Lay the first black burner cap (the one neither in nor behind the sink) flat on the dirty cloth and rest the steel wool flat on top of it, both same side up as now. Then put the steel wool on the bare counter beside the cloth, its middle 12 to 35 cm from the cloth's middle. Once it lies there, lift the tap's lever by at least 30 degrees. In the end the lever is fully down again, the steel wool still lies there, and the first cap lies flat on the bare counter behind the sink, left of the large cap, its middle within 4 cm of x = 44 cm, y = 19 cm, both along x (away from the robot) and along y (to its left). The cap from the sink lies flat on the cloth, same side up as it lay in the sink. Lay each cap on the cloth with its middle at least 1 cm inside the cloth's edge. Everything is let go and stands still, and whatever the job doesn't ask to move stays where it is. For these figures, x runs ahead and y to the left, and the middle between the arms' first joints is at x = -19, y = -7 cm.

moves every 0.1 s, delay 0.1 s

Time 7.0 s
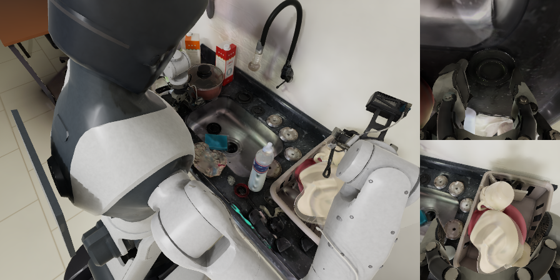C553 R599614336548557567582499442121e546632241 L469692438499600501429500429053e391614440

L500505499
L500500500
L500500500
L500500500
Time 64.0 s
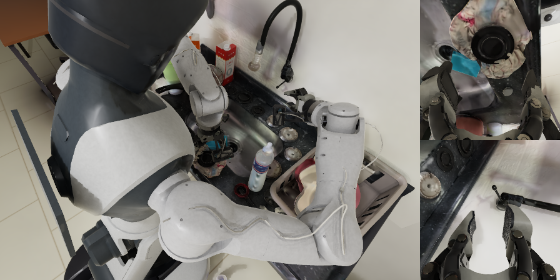C553 R575640406473540587487408538038e562623278 L501675368499600501406499465086e459579427

hold
hold
hold
hold
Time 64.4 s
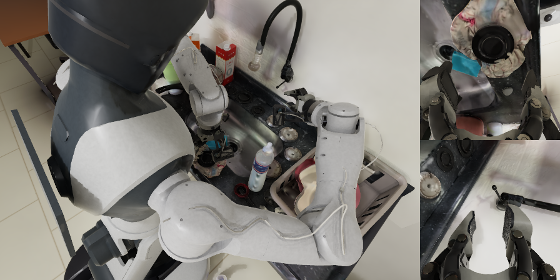C553 R575640406473540587487408538038e562623278 L501674368499600501406499466086e458579427

hold
hold
hold
hold
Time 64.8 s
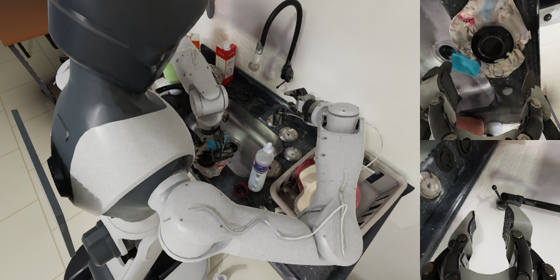C553 R575640406473540587487408538038e562623278 L501674367499600501406499466086e458579427

hold
hold
hold
hold
